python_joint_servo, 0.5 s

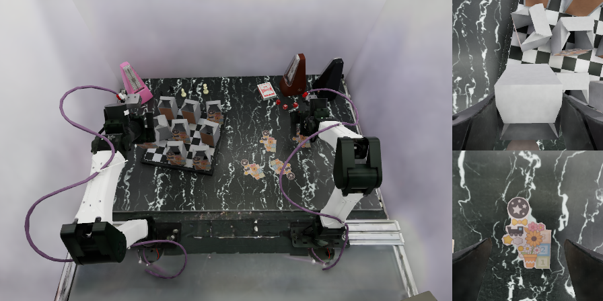R joints 1 104 63 -10 -2 -2, 432 -299 51, 62 3 -78, 5 -100 0, 87. L joints 4 67 62 -36 3 1, 327 315 216, 75 -1 -66, 1 -100 2, 62. Camera -157 -3 956, 48 3 -88, 0 -100 -3
right.servo_j([0.011, 1.817, 1.096, -0.178, -0.034, -0.029])
right.gripper.move(0.087)
left.servo_j([0.061, 1.176, 1.089, -0.635, 0.051, 0.021])
left.gripper.move(0.062)

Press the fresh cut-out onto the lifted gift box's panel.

right.gripper.move(0.088)
left.servo_j([0.108, 1.166, 1.018, -0.489, 0.053, 0.091])
left.gripper.move(0.058)
